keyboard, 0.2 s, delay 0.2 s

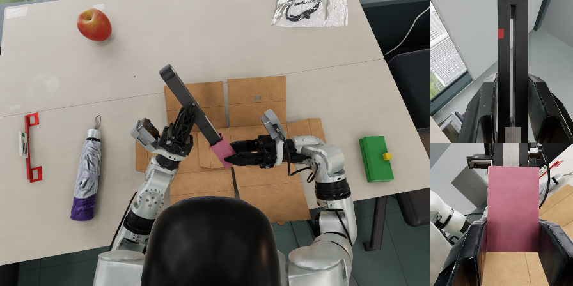R 31 518 146, -99 -6 -8, -10 68 72, 37. L -44 434 213, 41 -63 66, 9 -69 -72, 22. Camera 671, 0 95 31, 100 0 0

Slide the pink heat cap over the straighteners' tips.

R> x10 L> x22
